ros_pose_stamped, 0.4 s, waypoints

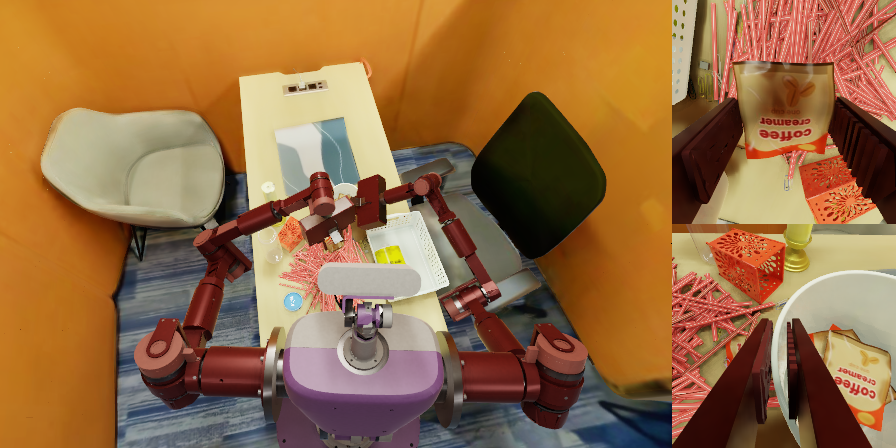R 548 35 128, 8 76 -64, 99 0 12, 7. L 422 69 149, -10 -10 -99, -54 84 -3, 49. Camera -91 45 1225, 47 1 -88, 2 -100 0
right_pose: {position: {x: 0.5476, y: 0.0348, z: 0.1276}, orientation: {x: -0.624, y: -0.657, z: -0.335, w: 0.259}}
right_gripper: {position: 0.0066}
left_pose: {position: {x: 0.4221, y: 0.0691, z: 0.1486}, orientation: {x: 0.281, y: -0.957, z: 0.033, w: 0.064}}
left_gripper: {position: 0.0492}

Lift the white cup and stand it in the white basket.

right_pose: {position: {x: 0.5557, y: -0.0346, z: 0.1346}, orientation: {x: -0.619, y: -0.662, z: -0.333, w: 0.262}}
right_gripper: {position: 0.0000}
left_pose: {position: {x: 0.5092, y: 0.0030, z: 0.1693}, orientation: {x: 0.465, y: -0.880, z: 0.063, w: 0.075}}
left_gripper: {position: 0.0359}
